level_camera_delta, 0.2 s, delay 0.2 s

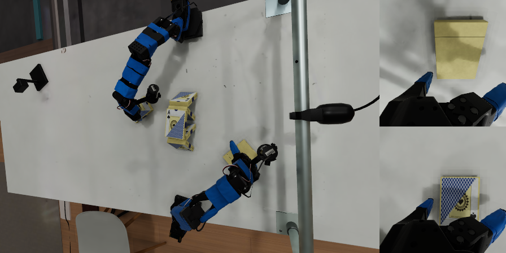R -438 605 -9, -24 89 -38, -58 18 80, 85. L -38 607 -142, 11 99 10, -67 0 74, 84. Camera 645, -36 93 -7, 93 36 0

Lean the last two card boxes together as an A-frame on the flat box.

R503514501502501498501 L501497501500500500501
